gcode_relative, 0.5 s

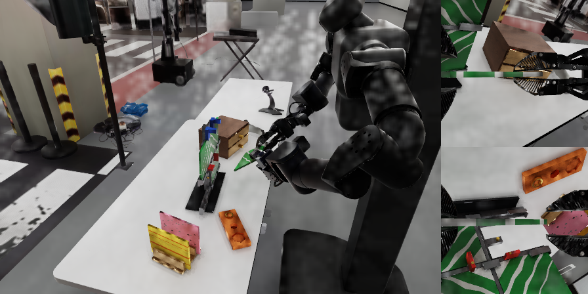R 291 -54 177, 66 60 -45, 63 -11 77, 7. L 291 91 201, 41 -79 -46, -63 12 -77, 31. Camera 221 1039 797, 19 -85 -50, -98 -21 0

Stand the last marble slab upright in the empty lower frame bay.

T1 G91 G1 X0.0 Y0.0 Z0.0 A0.0 B0.0 C0.0 S0.0
T2 G91 G1 X18.5 Y-33.6 Z-21.1 A-0.5 B0.0 C-0.3 S0.0
